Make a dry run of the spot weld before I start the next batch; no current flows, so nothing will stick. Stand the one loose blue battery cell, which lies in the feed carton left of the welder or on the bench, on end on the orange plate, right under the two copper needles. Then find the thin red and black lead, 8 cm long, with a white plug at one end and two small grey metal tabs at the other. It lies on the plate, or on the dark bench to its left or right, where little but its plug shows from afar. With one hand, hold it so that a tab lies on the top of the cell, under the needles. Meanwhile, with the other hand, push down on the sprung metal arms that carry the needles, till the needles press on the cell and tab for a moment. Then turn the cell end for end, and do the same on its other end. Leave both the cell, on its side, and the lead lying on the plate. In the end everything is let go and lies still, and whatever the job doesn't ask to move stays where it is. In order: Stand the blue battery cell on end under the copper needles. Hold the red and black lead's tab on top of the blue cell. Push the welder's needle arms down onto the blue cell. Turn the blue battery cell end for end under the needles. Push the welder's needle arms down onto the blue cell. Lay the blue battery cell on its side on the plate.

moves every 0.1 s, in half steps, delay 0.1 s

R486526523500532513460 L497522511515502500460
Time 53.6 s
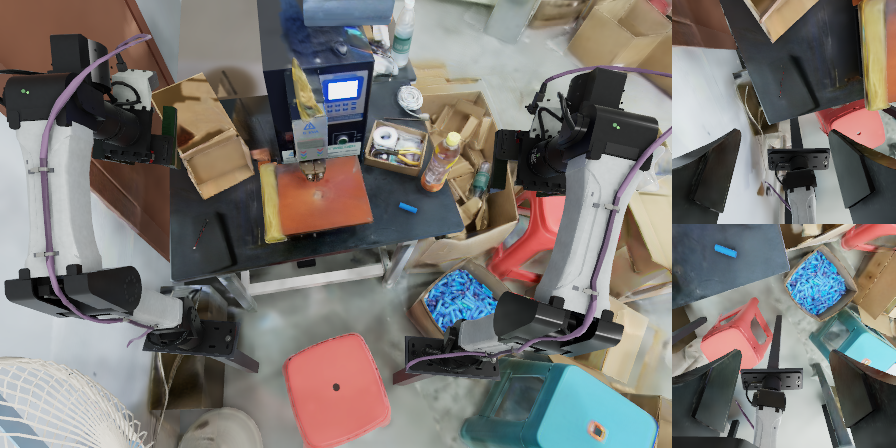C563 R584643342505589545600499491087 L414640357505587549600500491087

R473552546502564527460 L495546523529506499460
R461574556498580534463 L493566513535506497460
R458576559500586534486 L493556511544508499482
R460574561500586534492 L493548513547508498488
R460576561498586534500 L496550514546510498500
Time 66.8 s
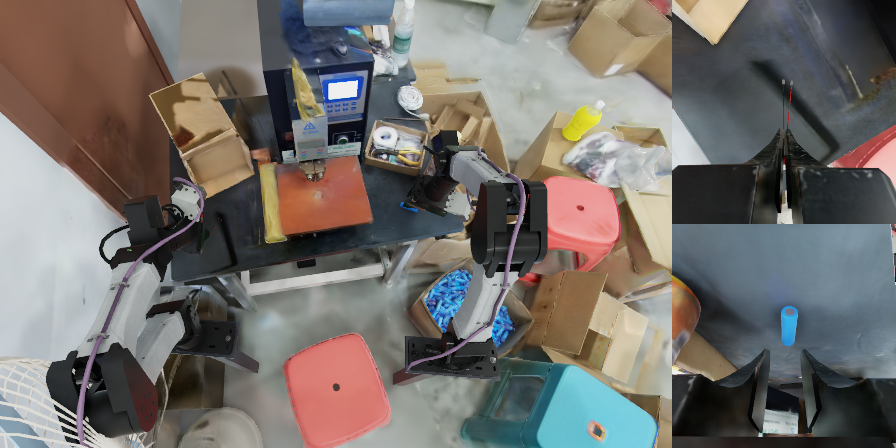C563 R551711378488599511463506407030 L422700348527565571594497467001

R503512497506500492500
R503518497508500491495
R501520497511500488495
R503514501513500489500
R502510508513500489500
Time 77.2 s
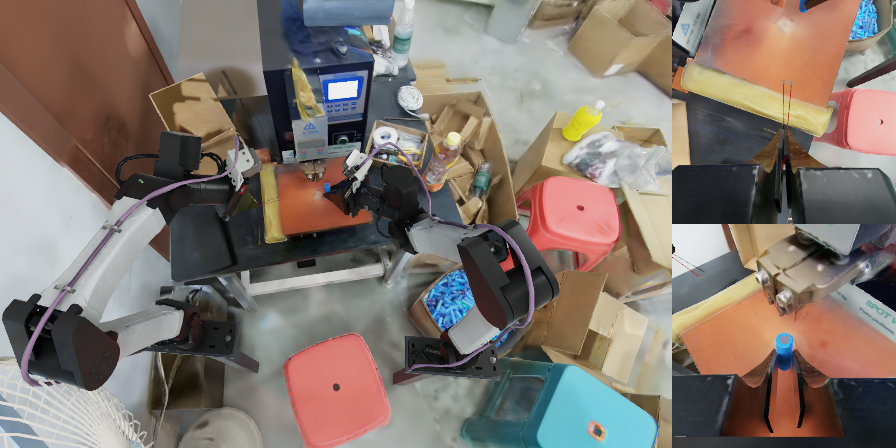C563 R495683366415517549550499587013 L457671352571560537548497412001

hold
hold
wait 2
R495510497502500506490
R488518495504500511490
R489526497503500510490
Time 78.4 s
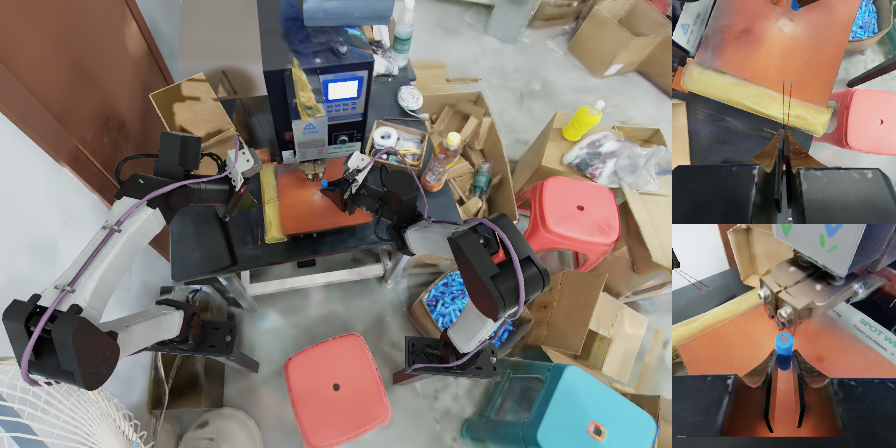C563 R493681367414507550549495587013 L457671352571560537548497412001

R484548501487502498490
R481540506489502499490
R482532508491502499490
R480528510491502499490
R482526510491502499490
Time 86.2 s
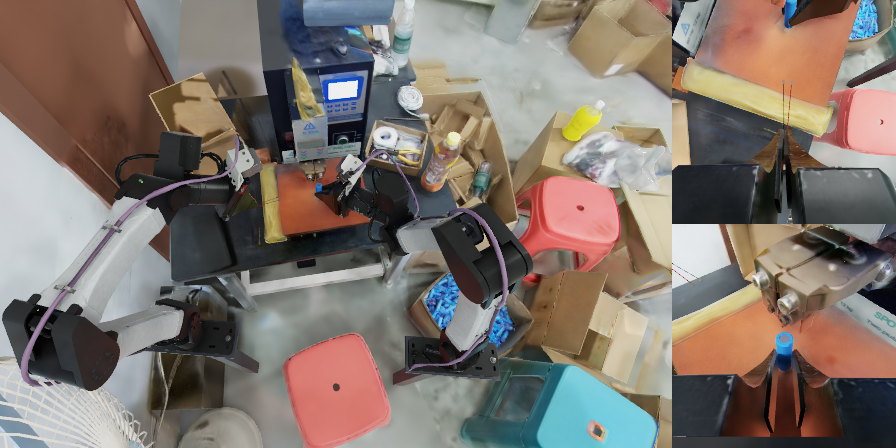C563 R490686368413508549549499587013 L457671352571560537548497412001

R480516510
R482516510
R482516510
R482516508
R485516507
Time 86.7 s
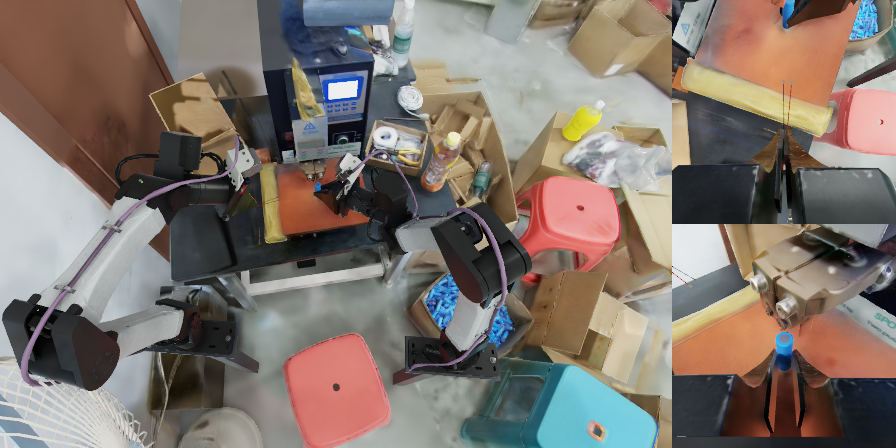C563 R489686369414509549550499587014 L457671352571560537548497412001

R489516504
R489516504
R487514504
R486514502
R484512503
R484510503
R484510503
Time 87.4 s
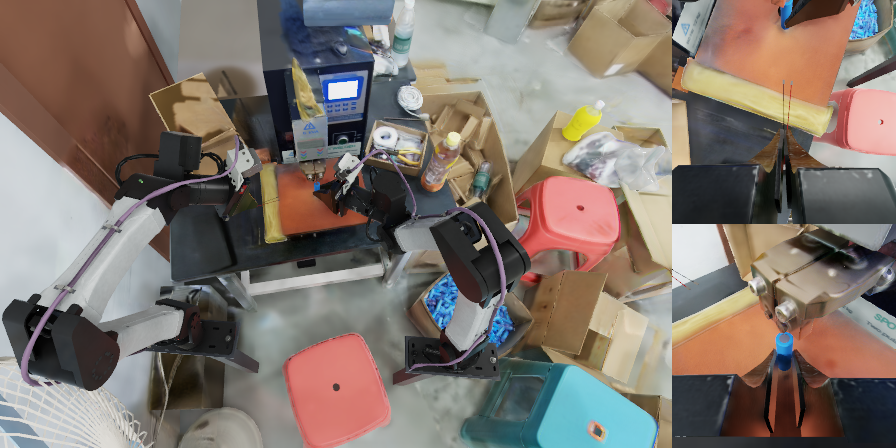C563 R488686369414509550550499586013 L457671352571560537548497412001

R486510502
R486510502
R486510502
R489510499
R493510498
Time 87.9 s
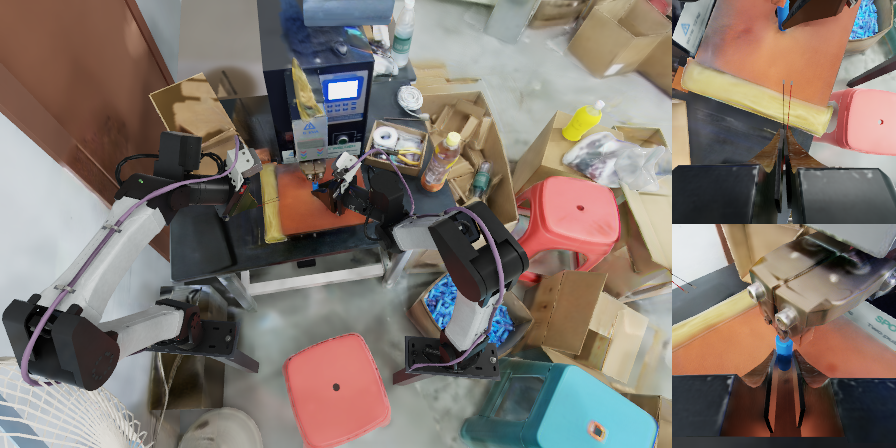C563 R487686370414509550551499586013 L457671352571560537548497412001

R497510497
R497508497
R499504496
R501498496
R501494496
R503490495
R503492495
R503492495
R503492495
R503492495
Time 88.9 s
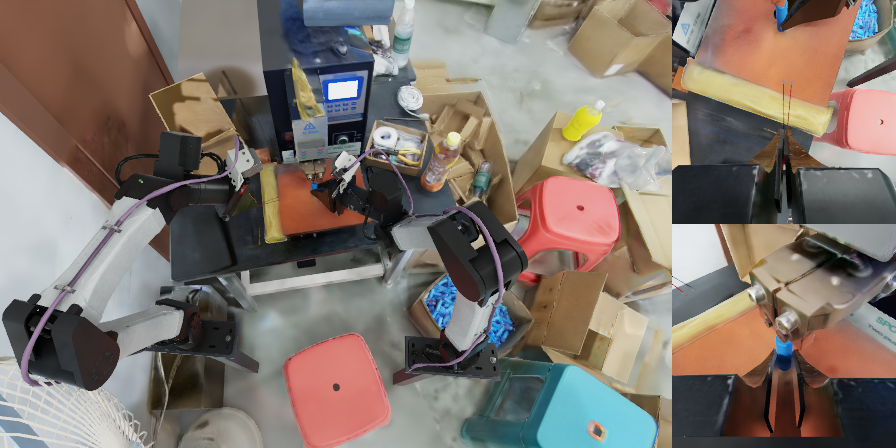C563 R487686370414509551551499586013 L457671352571560537548497412001

R503492495
R503492495
R503492495
R503492495
R503492495
R503492495
R504488492
R506484492
R506480492
R507478489
R506480492
R504482492
R504484492
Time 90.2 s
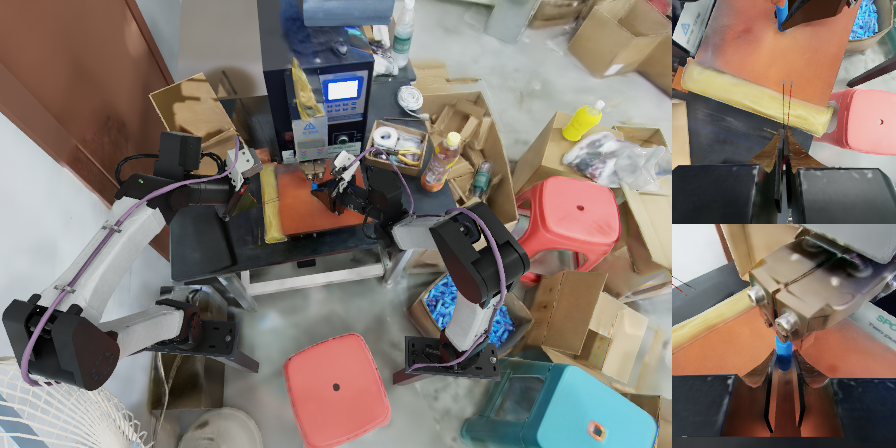C563 R487686370414511551551500586013 L457671352571560537548497412001

R503488495
R503486495
R503486495
R503486495
R503486495
R503486495
R503486495
R503486495
R503486495
R506486492
R507486487
R510486486
R512486484
R513486481
R515486481
R513488481
R512488484
R512488486
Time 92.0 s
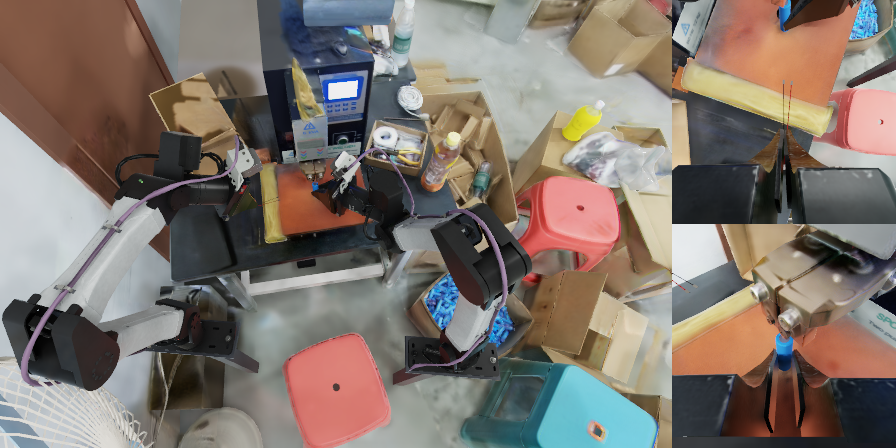C563 R488686369415511551551500586013 L457671352571560537548497412001

R512488486
R512488486
R509488489
R503488495
R499488498
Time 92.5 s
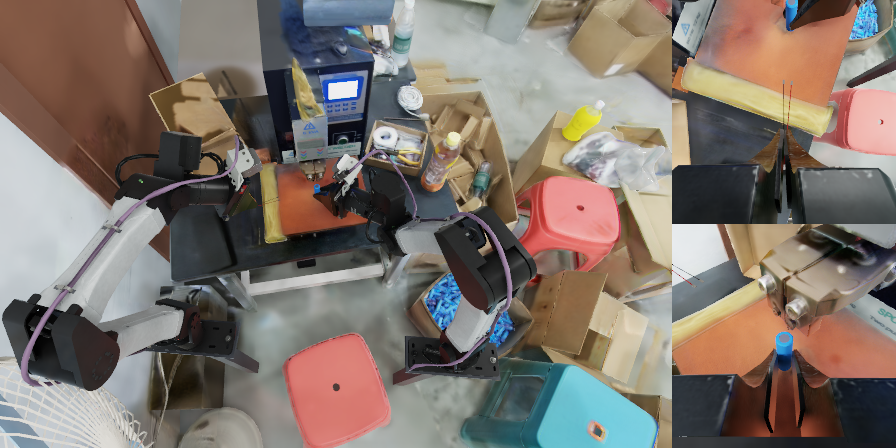C563 R489686367415512551551500586013 L457671352571560537548497412001

R497488499
R497488499
R497488499
R497490499
R497490499
R497490499
R498490501
R498490501
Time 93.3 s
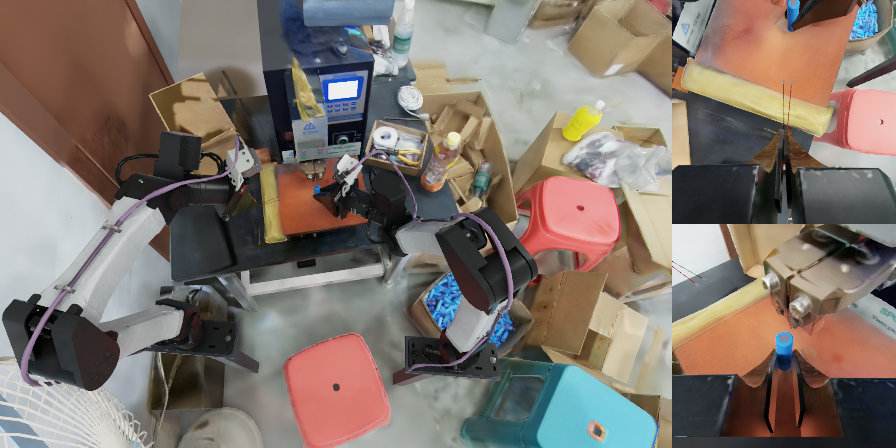C563 R489686366414512550550500586013 L457671352571560537548497412001

R499490503
R499490503
R499490504
R499490504
R499490504
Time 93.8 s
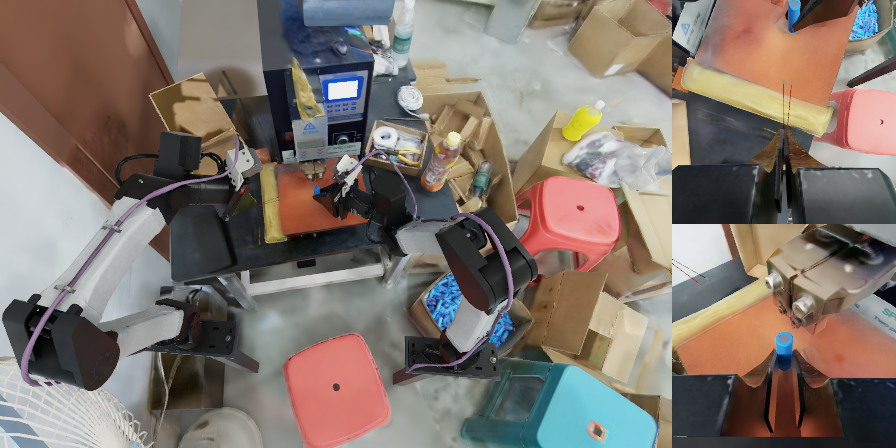C563 R489686366414512549549500587013 L457671352571560537548497412001

R499490504
R499490504
R500490506
R500490506
R499496509
R499502511
R499502511
R496504514
R495506516
R496506520
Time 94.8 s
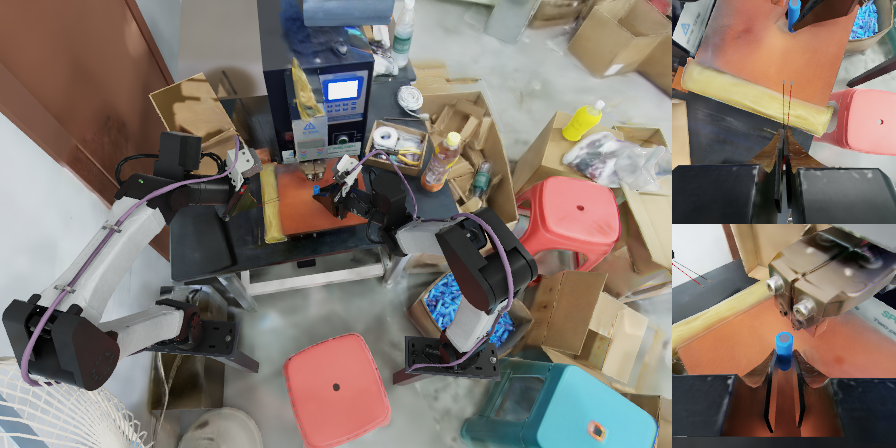C563 R488686366414511549549500587013 L457671352571560537548497412001

R494504521
R495500523
R495496523
R496500520
R497504518
